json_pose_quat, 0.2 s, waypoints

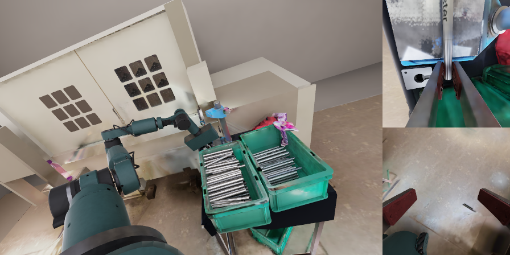R 562 -413 -190, 50 -3 -87, -2 -100 2, 86. L 584 636 66, 29 -5 -96, 80 -53 27, 10. Base. Head 58 43. Camera 285 39 644, 32 79 -52, 78 -53 -33
{"right": {"position": [0.562, -0.413, -0.190], "rotation": [0.012, 0.966, -0.005, 0.257], "gripper": 0.086}, "left": {"position": [0.584, 0.636, 0.066], "rotation": [0.093, 0.867, 0.476, 0.114], "gripper": 0.010}, "base": [0.000, 0.000, 0.000], "head": [1.014, 0.758]}

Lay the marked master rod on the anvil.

{"right": {"rotation": [0.012, 0.966, -0.004, 0.257]}, "left": {"position": [0.586, 0.637, 0.066], "rotation": [0.094, 0.867, 0.476, 0.116], "gripper": 0.000}, "head": [1.014, 0.759]}
